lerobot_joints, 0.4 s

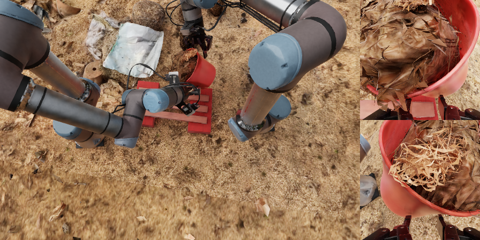R joints 114 -80 100 -77 -88 55, 292 -150 162, -49 -20 -85, 40 82 -42, 42. L joints -17 -88 134 -162 -55 -270, 131 -98 141, 43 -51 -74, -26 -86 44, 43. Camera -243 -12 978, 27 -2 -96, -9 -100 -1
{"right_j1.pos": 114.5, "right_j2.pos": -80.4, "right_j3.pos": 99.6, "right_j4.pos": -77.1, "right_j5.pos": -88.3, "right_j6.pos": 55.4, "right_grip.pos": 48, "left_j1.pos": -17.4, "left_j2.pos": -88.0, "left_j3.pos": 133.8, "left_j4.pos": -161.6, "left_j5.pos": -55.1, "left_j6.pos": -269.8, "left_grip.pos": 49}

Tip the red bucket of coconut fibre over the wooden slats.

{"right_j1.pos": 135.3, "right_j2.pos": -64.2, "right_j3.pos": 83.7, "right_j4.pos": -61.4, "right_j5.pos": -89.2, "right_j6.pos": 67.2, "right_grip.pos": 47, "left_j1.pos": -40.1, "left_j2.pos": -102.8, "left_j3.pos": 147.5, "left_j4.pos": -149.8, "left_j5.pos": -41.1, "left_j6.pos": -313.1, "left_grip.pos": 48}
